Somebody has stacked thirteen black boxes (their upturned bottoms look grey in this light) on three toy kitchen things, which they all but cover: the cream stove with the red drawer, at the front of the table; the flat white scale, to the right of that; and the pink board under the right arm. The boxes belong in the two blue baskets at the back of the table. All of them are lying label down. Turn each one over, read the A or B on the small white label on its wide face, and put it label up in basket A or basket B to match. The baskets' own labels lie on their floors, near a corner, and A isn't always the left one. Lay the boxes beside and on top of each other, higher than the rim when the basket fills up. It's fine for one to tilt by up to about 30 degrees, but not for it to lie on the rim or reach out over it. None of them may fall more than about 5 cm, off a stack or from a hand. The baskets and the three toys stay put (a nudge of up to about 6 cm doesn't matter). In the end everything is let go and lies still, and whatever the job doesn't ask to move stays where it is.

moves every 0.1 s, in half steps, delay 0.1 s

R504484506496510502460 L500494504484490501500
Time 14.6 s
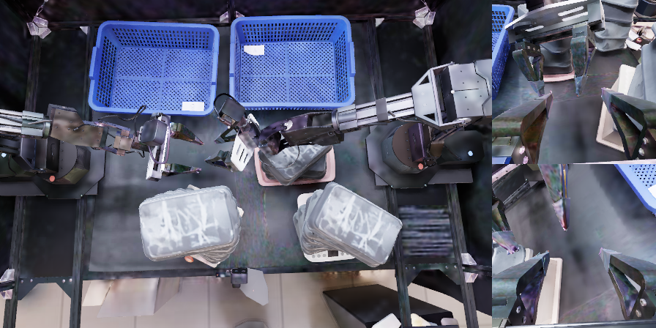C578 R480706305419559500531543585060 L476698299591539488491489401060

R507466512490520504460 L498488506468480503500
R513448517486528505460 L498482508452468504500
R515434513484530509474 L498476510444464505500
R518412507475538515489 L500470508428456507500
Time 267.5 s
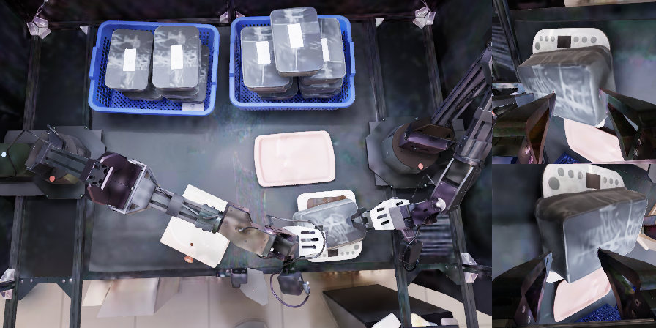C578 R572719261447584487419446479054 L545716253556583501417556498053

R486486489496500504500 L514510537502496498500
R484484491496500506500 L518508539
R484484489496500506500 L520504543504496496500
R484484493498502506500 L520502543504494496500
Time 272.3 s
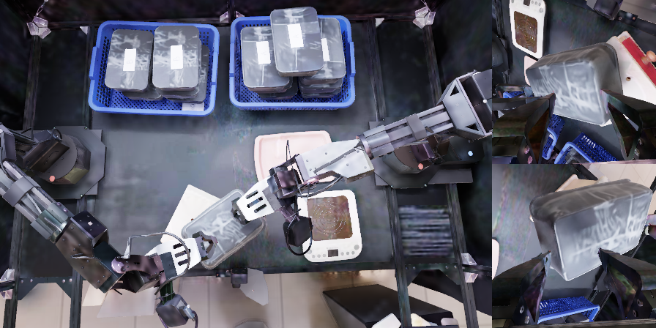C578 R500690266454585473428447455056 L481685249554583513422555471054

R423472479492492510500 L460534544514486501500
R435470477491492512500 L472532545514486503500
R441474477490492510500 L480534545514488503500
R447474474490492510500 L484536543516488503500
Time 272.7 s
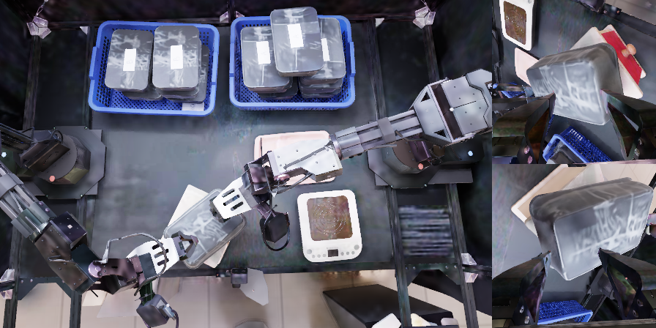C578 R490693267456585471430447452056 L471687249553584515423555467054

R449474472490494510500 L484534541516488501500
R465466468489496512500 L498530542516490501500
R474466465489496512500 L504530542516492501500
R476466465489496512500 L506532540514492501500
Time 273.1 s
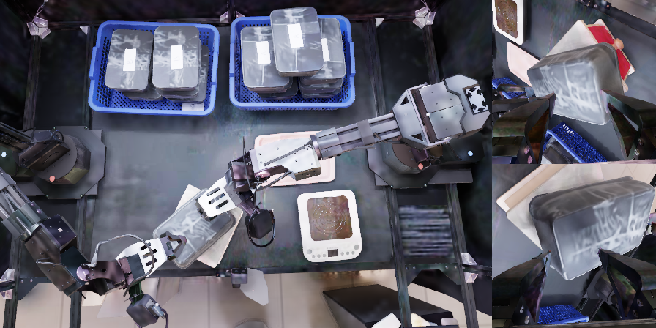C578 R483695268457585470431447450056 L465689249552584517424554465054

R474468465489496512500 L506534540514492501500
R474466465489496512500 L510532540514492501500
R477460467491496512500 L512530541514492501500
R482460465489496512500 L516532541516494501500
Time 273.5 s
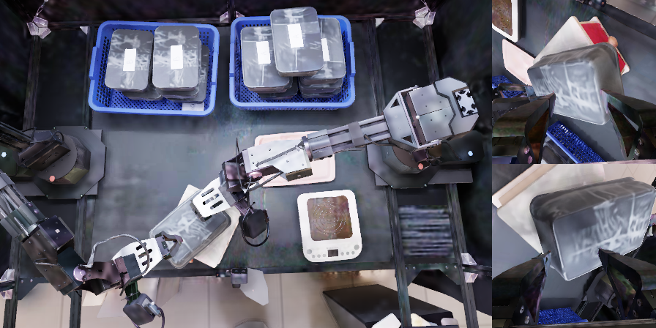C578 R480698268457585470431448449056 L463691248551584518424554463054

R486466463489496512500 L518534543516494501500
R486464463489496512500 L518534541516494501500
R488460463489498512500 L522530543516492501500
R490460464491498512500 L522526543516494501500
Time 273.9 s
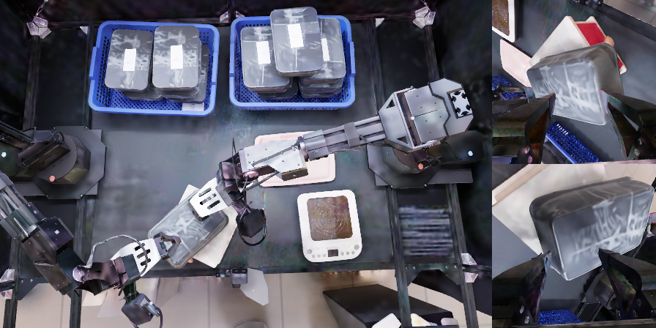C578 R479699268457585469432447449056 L462693248551584517424554463054

R490462465491498512500 L524524545516492501500
R492460466491498512500 L524524543516494501500
R492462466491498512500 L526524545516494501500
R494460466491498512500 L526524545516494501500
R494460466492498510500 L524524545516494501500
R494460466492498510500 L524522545516492501500
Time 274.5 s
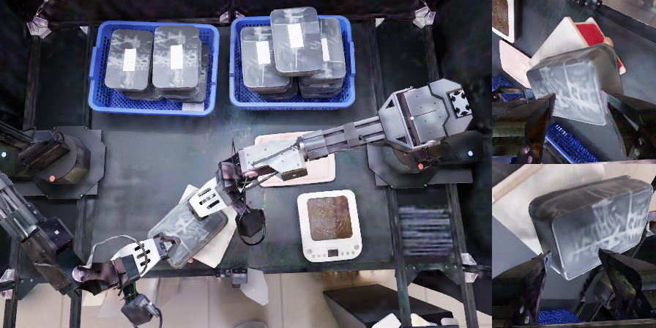C578 R478699268457585469432447449056 L461693248551584517424554463054

R494460464492498510500 L524524545516492501500
R494462464492498510500 L526524547518492501500
R494462464492498510500 L526524547518492501500
R494460464490498510500 L526522547516492501500
R503464468490498510500 L524534545518494501500
R509468472490498510500 L522546543518494501500
R517474475492498510500 L518556541518494501500
R525476477492496510500 L520558541516492501500
R523482481494498506500 L515548533514494503500
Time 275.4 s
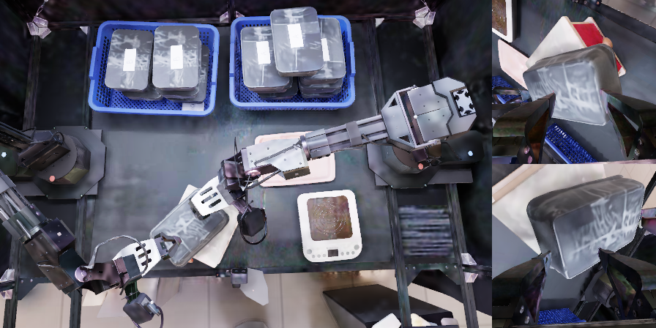C578 R479699268455583468433445450055 L462696248552583518425555463054

R519484485 L509544528514496507500
R518490491496500500500 L501546522514498509500
R518494495498500498500 L495546516512498509500
R520492499498498498500 L489546512512498511500
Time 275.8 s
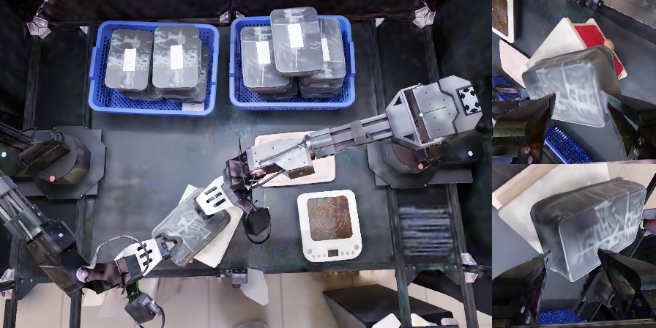C578 R481700268455583468433445450054 L462697248553583518426556463053

R520492505498500498500 L484542505512500511500
R522484509 L480538499510500508500
R523478513 L478534495510500506500
R529470515 L472526491510502506500
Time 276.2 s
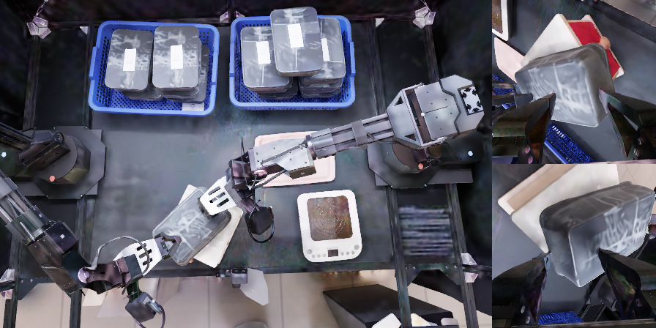C578 R484702269457585468433447449054 L461699248551584519425554463053

R531466521 L468520489510502506500
R527464513494512498500 L470514499496492506500
R522460507492524496500 L476508509482480505500
R522460499488536491476 L475502525462466504506
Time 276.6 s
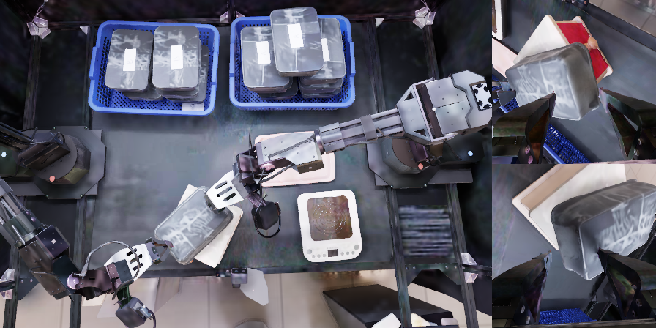C578 R487701272458586470429448452054 L456698245550585517425552459053

R524460491488540489476 L472502535450454506506
R529458483485552487487 L474500543436440509500
R529456483483564485500 L474502543429432513500
R527454481479572485500 L476512543429426519500
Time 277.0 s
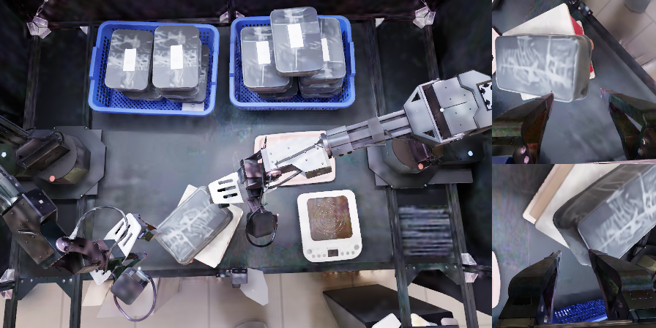C578 R491700271460588476413455481031 L451693250547588498444527422058

R523452481479576487500 L478518539429422523500
R519452477478578489500 L480528533433422529500
R517454479478580491500 L485530529433422531500
R519460477478580493500 L487536525434422537500
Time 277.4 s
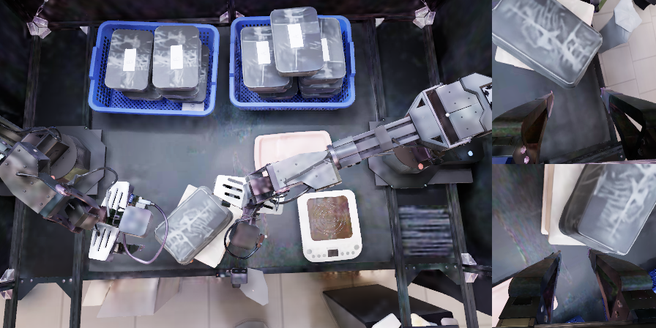C578 R495698269462591486411468533031 L448690256543587476488479403058

R517462475478582493500 L489538524434420539500
R515468475478584495500 L491540522436420545500
R513474473478586495500 L493540520436422547500
R511484470478586495500 L495542520436424551500
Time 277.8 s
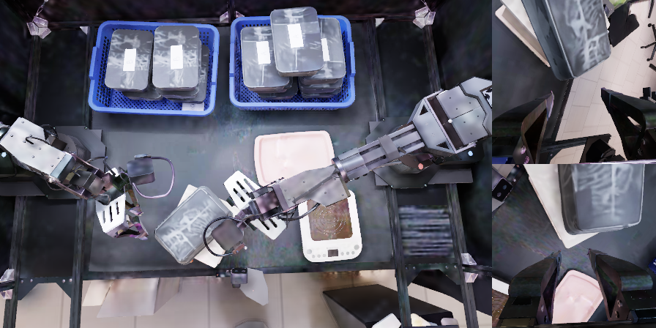C578 R498696265464593495441481579031 L446691259542581459541442429058

R509486470480586497500 L495542522436424553500
R507488468482586499500 L495542518433426557500
R508488466482586501500 L495544518433428559500
R504490466482586505500 L495546516431432563500
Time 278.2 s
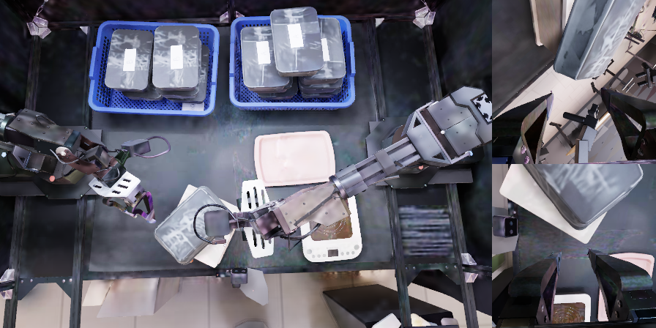C578 R500697261468594504495494600031 L446692263544571445579440485058

R502492466482588507500 L497544516429436565500
R494494464483586513500 L499546514425438569500
R486496459485584517500 L499546512423440571500
R472496455491574526500 L500546510421446573500
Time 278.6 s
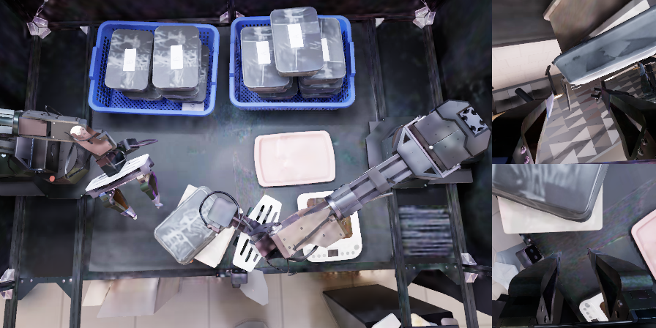C578 R500700256470594513551505586031 L447694266546559434589476540058

R460500456495566532500 L500546508417450574500
R452500462500546536500 L502546506415454576500
R445496470506532536500 L502546504413458576500
R451488480509518530500 L502542504411462576500
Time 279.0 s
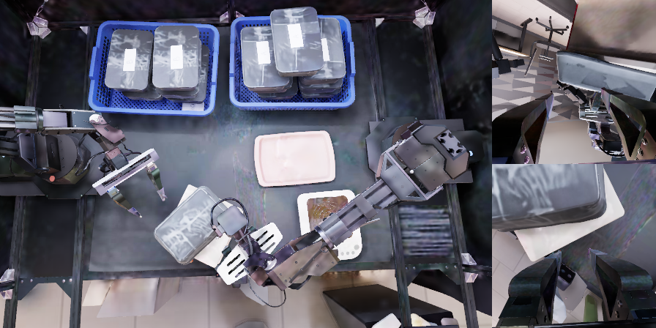C578 R493704249462589525579517559031 L449698268547542422571534562058

R461484484507510524500 L502540504407464576500
R476476491503504516500 L502538506409468574500
R490474496500502510500 L502536508411472572500
R496472498498500508500 L500530506425480559500
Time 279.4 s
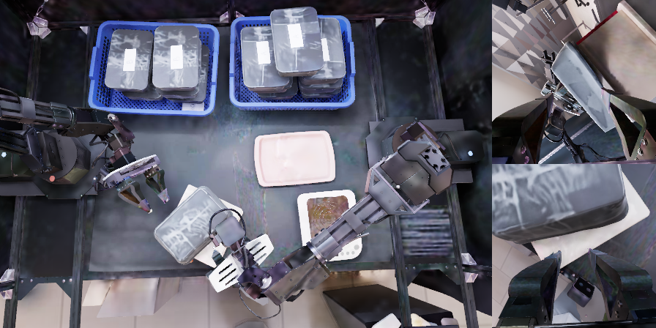C578 R488706247455583532580523555031 L451703270551519416535585540058

R498472496498500506500 L496528504440486547500
R500472496500498506500 L494526502450490540500
R500474496 L492524502454490538500
R498472496498500506500 L490520502469494529500
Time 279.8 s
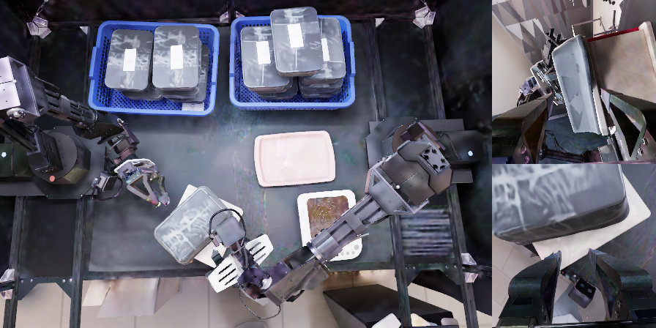C578 R487706247454583532580523555031 L453705271554503416512599511058

R500474498 L488518499481496519500
R500478498 L486516497489498514500
R498484500 L486516497489498512500
R498490500 L486516497491498512500
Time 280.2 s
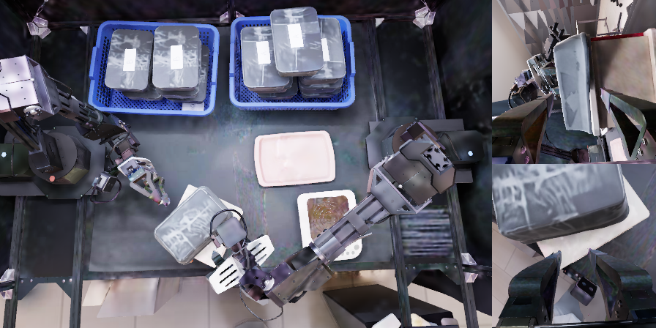C578 R487704247452582532580525555031 L454706271555500417506600504058

R500496500 L486514497491498512500
R500498500 L490510498494498508500
L492506500496498506500
L496502498
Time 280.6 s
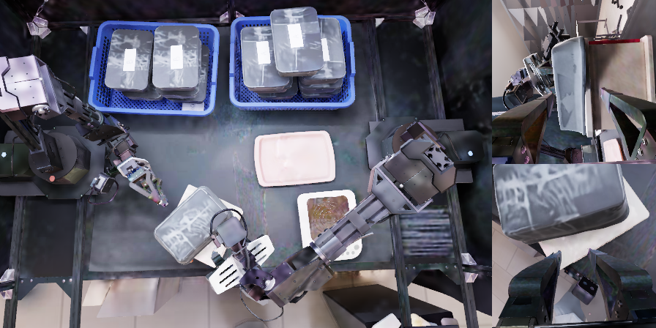C578 R487703246452582531580526555031 L452707271556499417502600501058

hold
hold
hold
L504492492
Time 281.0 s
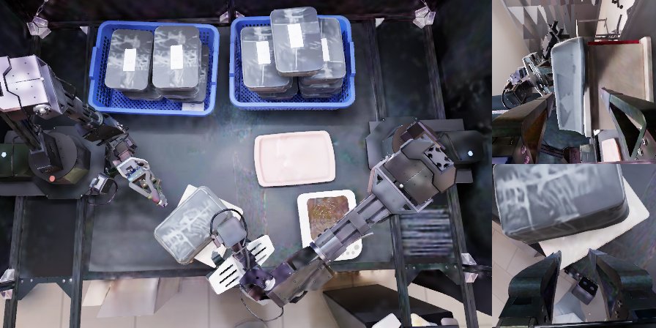C578 R487703246452582531580526555031 L452708271557499418501600500058

L513486487
L521484479502500500500
L529486475502498500500
L531490479
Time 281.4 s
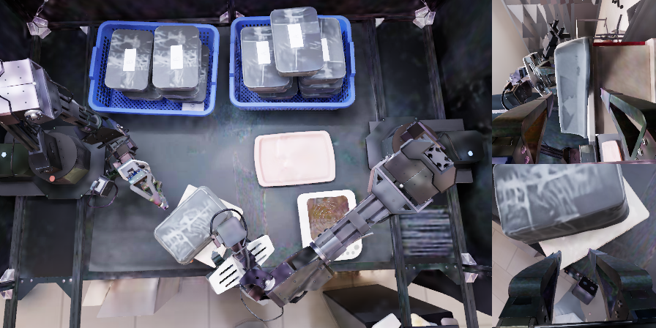C578 R487703246452582531580526555031 L454706269557500418500600500058

L529494483
R494502504502498504500 L520494491
R490504506502498510500 L512496495
R486508509503496514500 L510496498
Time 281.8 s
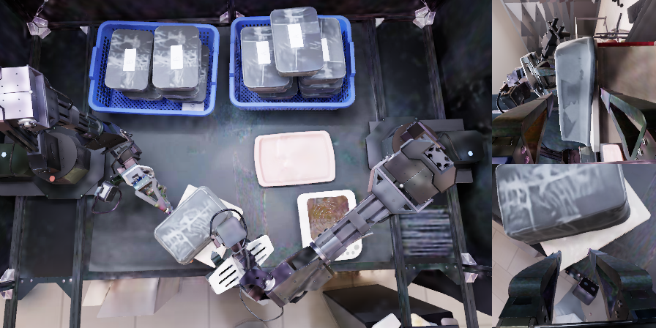C578 R486702247450581531579527555031 L457706266558500418499600500058

R485512511505494516500 L508496500
R483514513507492518500 L508496498
R481516513507492520500 L508496498
R481516521505494512500 L504496498
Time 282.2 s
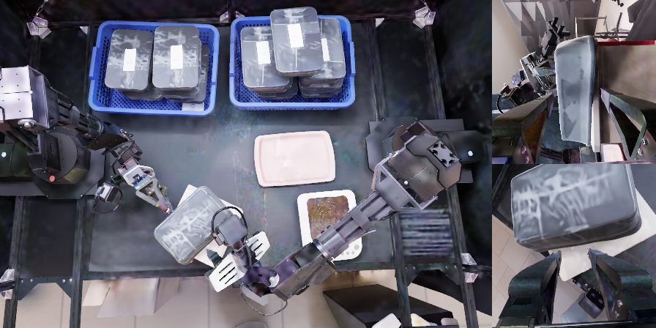C578 R483703248440574531574535558031 L457705266558500419500600500058

R479518527504494504500 L504498500
R476514539
R474512545504496498500
R476512545504496498500
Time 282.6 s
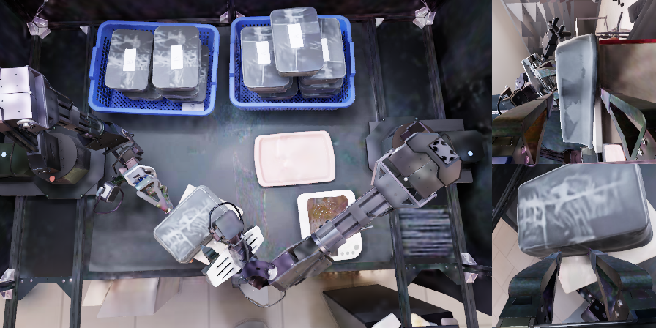C578 R479704251436571529570538561031 L458705266558500418500600500058

R478510539
R489512528
R495512520
R501514514
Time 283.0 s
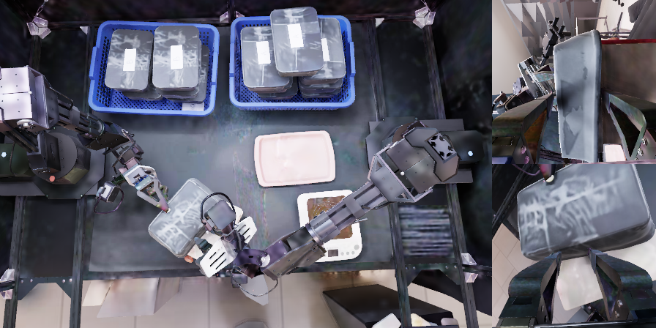C578 R476703254435570528568539562031 L458705266558500418501600500058

R501514512
R501514512 L498498500500500500460
R501512512 L498500498500500500460
R502510510 L500502500502498500460
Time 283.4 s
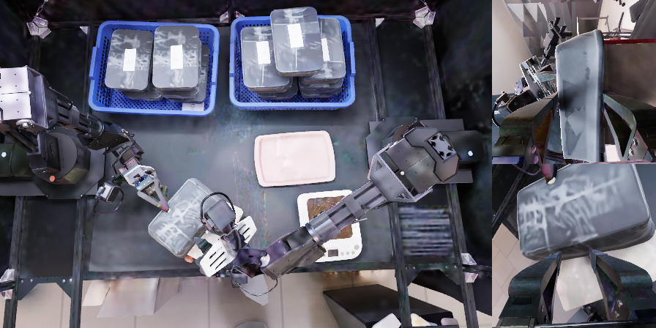C578 R476704255435570528568539562031 L458704266558499418501600500046

R499510514 L500504500502498500460
R500508510 L498502500500500500460
R500506510
R498506510
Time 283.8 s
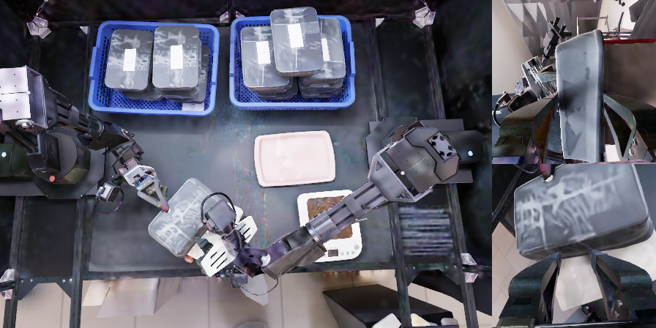C578 R476704255435571528568538563030 L458704266558499418501600500046

R496504510
R498502508
R496502510
R498504508 L498504500
R498504506
R498502508
R498506508 L498504500
R498502508
R498502506
R498502508
R498504506
R498502506
R506498498 L494490508
R514492493 L489478516
R529484477500498498500 L477458529508504496490
R542472460 L466444539514508495490
R552442464500484500500 L471438559539508480490
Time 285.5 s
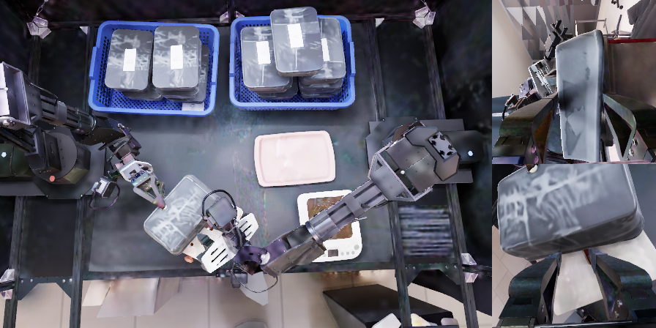C578 R477704257437571531570535562030 L455700269556501417501600502046

R561420471502474498500 L479440569562506467490
R562402495504466500500 L499444576582500454490
R560400509504464500500 L516446579591494446490
R553400524502466502500 L526450579596494446490
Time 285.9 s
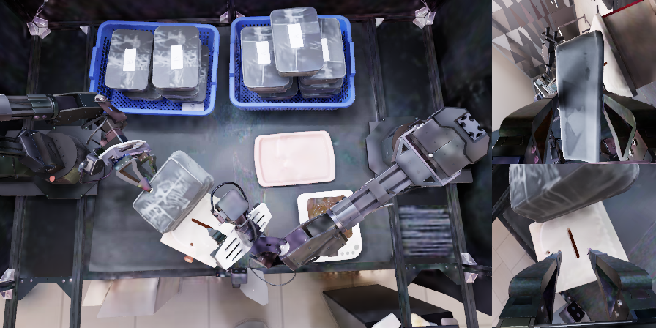C578 R485692261435571527563530572030 L452689280556522420522589539046

R547404534502468502500 L532454580600494448490
R547408534502468506500 L536454582602496453490
R545408532502468508500 L538454584602498455490
R545410530499470512500 L538452586606502461490
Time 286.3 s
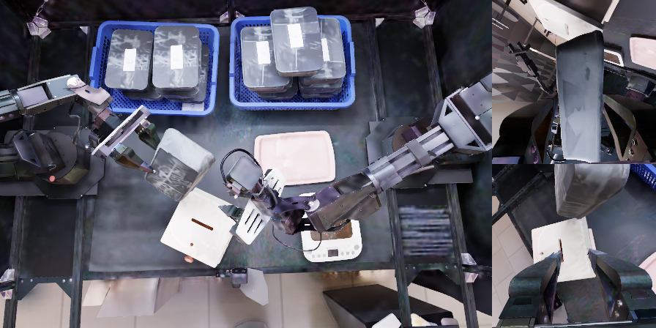C578 R492675273430569519549527583030 L457682293568546443541541581046

R543410530499474512500 L536448584608504465490
R541414530499476514500 L536444584609508469490
R539416530497476516500 L536438586609510473490
R533424523497480516500 L536434586611514479490
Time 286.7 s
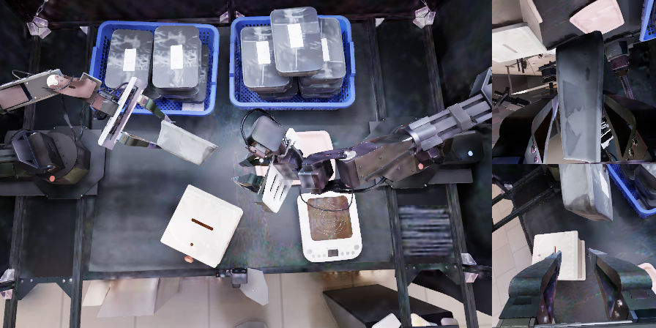C578 R498659284423563511536528589030 L462675307577559475546476585046

R527434517497482514500 L534432586613516483490
R522448505497486512500 L532430580611518487490
R516460497498488510500 L533430576607518491490
R513472487496488508500 L527440563588516494490
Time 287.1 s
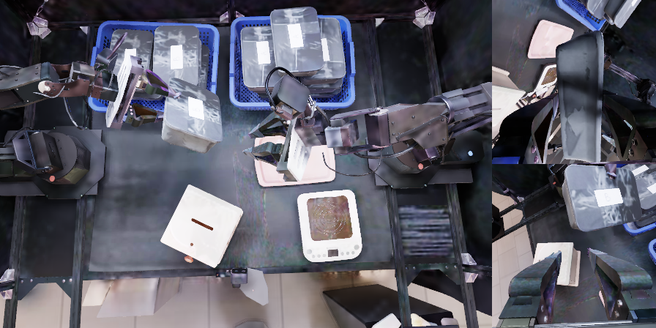C578 R503646294417556508528529591030 L466666320581558506549427548046

R509476484496488508500 L524448551574514497490
R503488478496490504500 L520454539558512499490
R499498470496492502500 L519458533550510500490
R498502466496492500500 L515468523534506500490
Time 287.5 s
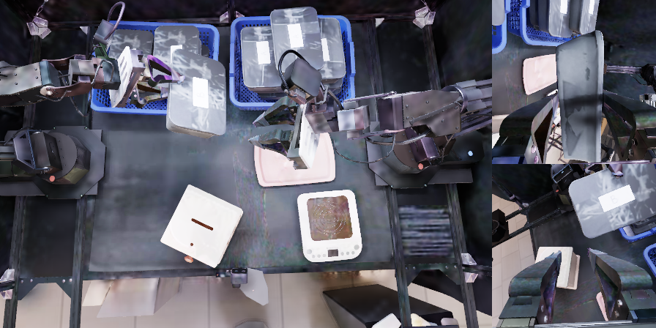C578 R505642297415552507526530592030 L469660328582553522551415512046

R498506462498490500500 L509476512520504497490
R496504464496492500500 L508480506510504496490
R498504464496492500500 L508484506508502496490
R498506466496492500500 L508484506506502496490
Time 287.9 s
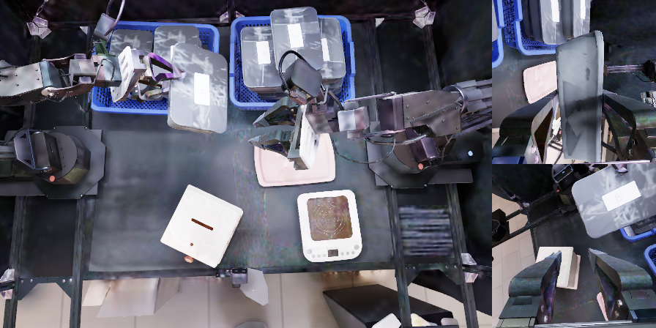C578 R505642296415552505525530592030 L470659329582551525552414504046

R495502478 L508484506506502496490
R497504488 L504486506
R496504496 L504490504
L502496504
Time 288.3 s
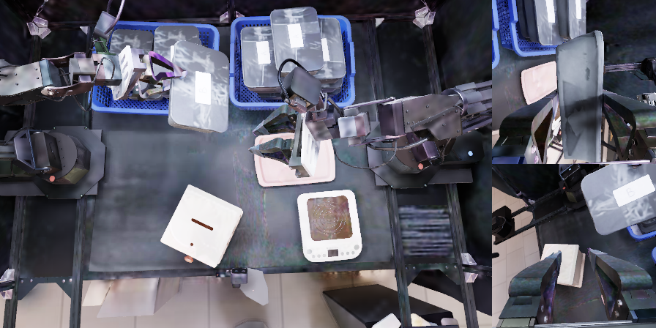C578 R505642293415552503522532592030 L471657329583549525551414502046

hold
hold
hold
hold
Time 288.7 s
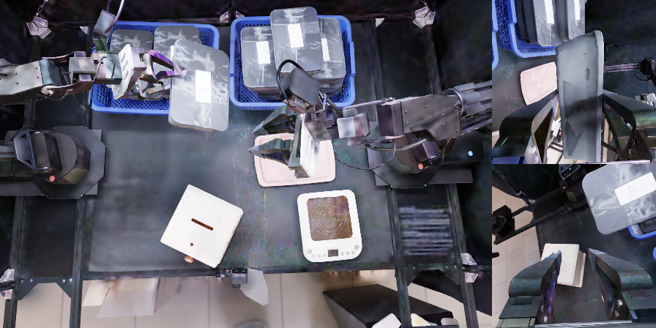C578 R504642293415552502522532592030 L471657329583549525550414501046

hold
R504504502502498498530 L485506511498496504490
R508508502504496498530 L469514523494494506490
R514512507506496498517 L442524543488492509490
R518514511506496500500 L419536560481488511490
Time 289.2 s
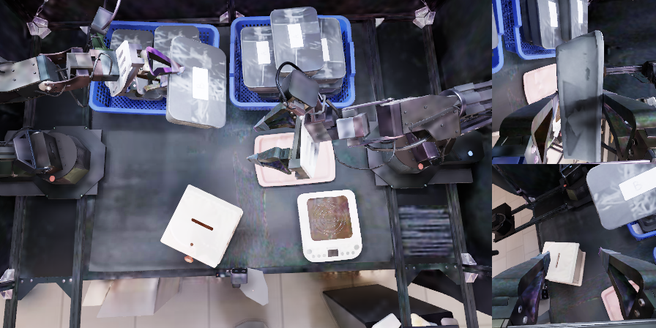C578 R505644292415553501521531593059 L468657332582551526552415503046

R523514515506494502500 L405546570477486513490
R525518519508492500500 L403550568477488511490
R531522523510492500500 L403548566482492507490
R535526526512492501500 L405548562484496505490
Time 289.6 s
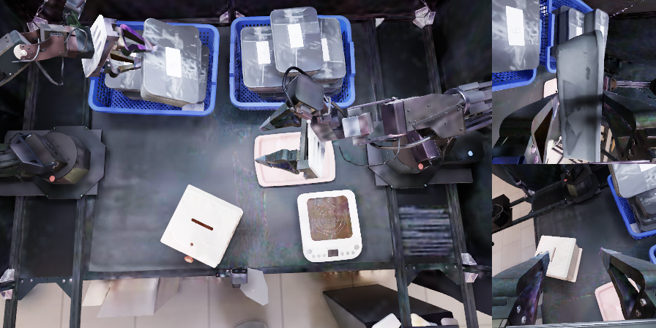C578 R508647293415553499516526595060 L452663346576559527558419512046

R539532526512490501500 L407546562488500501490
R543536526512488501500 L409546562490504498490
R545538528512490503500 L405546568498510492490
R545540528512492503500 L401548572503514488490
